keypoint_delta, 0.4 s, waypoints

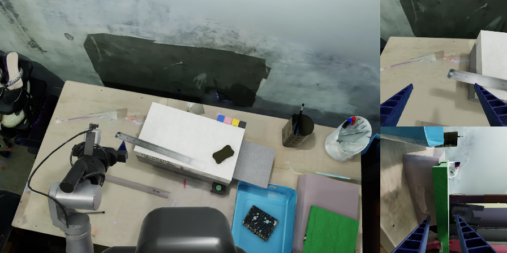R 435 1143 -82, 32 8 94, 4 -100 7, 43. L -259 1035 351, 10 61 78, 99 0 -12, 103. Camera 1221, 1 93 36, 100 -2 0

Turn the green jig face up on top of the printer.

R519502550502494501501503499
